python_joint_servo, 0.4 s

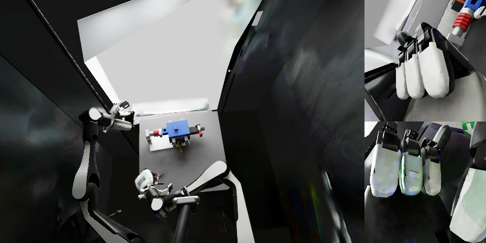R joints -15 -120 54 -78 -79 12, 248 187 67, -24 37 -90, -86 -51 2, 30, tips 47 96 70, 52 44 76, 23 78 2, 36 76 -13, 48 75 -28. L joints -16 -72 115 156 -91 72, 607 283 248, 84 8 -54, -41 -57 -71, 52, tips 29 -115 67, 35 -41 73, 9 -85 -1, 27 -83 -16, 40 -82 -29. Camera 74 8 1189, 43 0 -90, -4 -100 -2
right.servo_j([-0.268, -2.097, 0.934, -1.368, -1.377, 0.210])
right.gripper.move(0.030)
right.move_thumb(0.047, 0.096, 0.070)
right.move_index(0.052, 0.044, 0.076)
right.move_middle(0.023, 0.078, 0.002)
right.move_ring(0.036, 0.076, -0.013)
right.move_little(0.048, 0.075, -0.028)
left.servo_j([-0.274, -1.256, 2.011, 2.726, -1.595, 1.252])
left.gripper.move(0.052)
left.move_thumb(0.029, -0.115, 0.067)
left.move_index(0.035, -0.041, 0.073)
left.move_middle(0.009, -0.085, -0.001)
left.move_ring(0.027, -0.083, -0.016)
left.move_little(0.040, -0.082, -0.029)

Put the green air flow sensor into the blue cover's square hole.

right.servo_j([-0.305, -2.149, 0.987, -1.415, -1.397, 0.223])
right.gripper.move(0.036)
right.move_index(0.052, 0.045, 0.076)
left.gripper.move(0.058)
left.move_thumb(0.029, -0.114, 0.067)
left.move_index(0.035, -0.042, 0.073)
